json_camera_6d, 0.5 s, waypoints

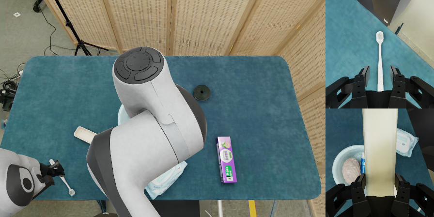R -32 59 565, 0 37 93, -43 84 -33, 50. L -416 271 745, 9 45 89, -75 62 -24, 38. Camera 856, 0 -36 -93
{"right": {"position": [-0.032, 0.059, 0.565], "rotation": [0.903, 0.400, -0.159, -0.430, 0.841, -0.329], "gripper": 0.050}, "left": {"position": [-0.416, 0.271, 0.745], "rotation": [0.661, 0.640, -0.393, -0.745, 0.623, -0.239], "gripper": 0.038}}

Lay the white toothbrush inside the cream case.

{"right": {"position": [-0.032, 0.059, 0.565], "rotation": [0.903, 0.400, -0.159, -0.430, 0.841, -0.329], "gripper": 0.011}, "left": {"position": [-0.414, 0.289, 0.784], "rotation": [0.659, 0.638, -0.398, -0.746, 0.621, -0.239], "gripper": 0.038}}
